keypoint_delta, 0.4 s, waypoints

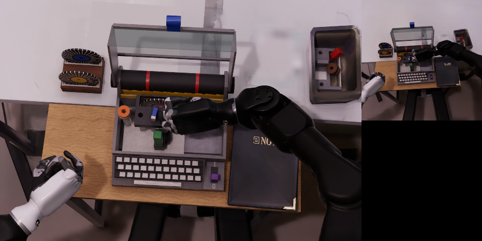R -20 1149 373, -44 77 45, -80 -10 -60, 42, tips -29 88 162, -32 148 176, -34 100 113, -51 109 108, -69 116 101. L -243 1109 254, -27 36 89, 96 0 29, 18, tips -11 113 151, -9 160 146, 8 124 97, 22 122 94, 44 125 93. Camera 1267, 0 96 28, 100 0 0

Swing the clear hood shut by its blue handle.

R484360496566484532531491562m500500500 L500500500505500502495500498t500501500i500499500
